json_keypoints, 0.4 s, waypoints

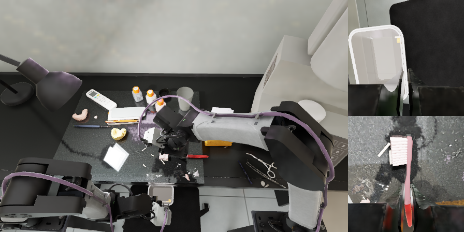R 225 -49 20, 6 32 -95, 100 -7 4, 9. L 69 31 -118, 18 -65 -74, -95 9 -31, 6. Camera -51 -62 663, 58 4 -81, 4 -100 -2
{"right": {"points": [217.7, -87.6, 133.0, 210.8, -48.0, 19.0, 239.9, -50.2, 20.2]}, "left": {"points": [47.6, 108.1, -28.8, 56.8, 31.7, -121.8, 81.2, 29.4, -113.9]}}

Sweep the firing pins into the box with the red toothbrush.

{"right": {"points": [170.4, -84.7, 129.3, 163.5, -46.5, 15.3, 183.5, -48.0, 15.4]}, "left": {"points": [47.6, 108.0, -28.8, 59.5, 31.3, -120.8, 78.5, 29.5, -114.7]}}
